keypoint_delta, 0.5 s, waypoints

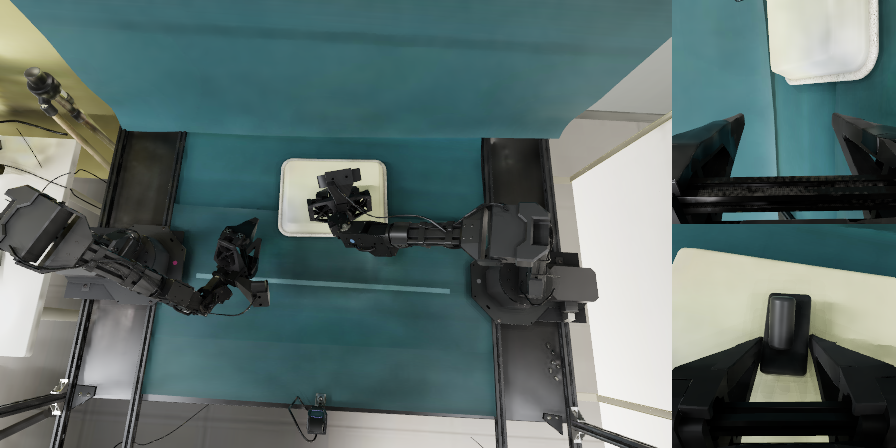R 11 913 351, -14 65 74, 98 0 17, 34. L -177 865 223, 44 39 81, -4 91 -42, 68. Camera 987, 1 96 28, 100 -1 0

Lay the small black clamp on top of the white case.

R500509500515499502483499497 L500500500500504498500496502
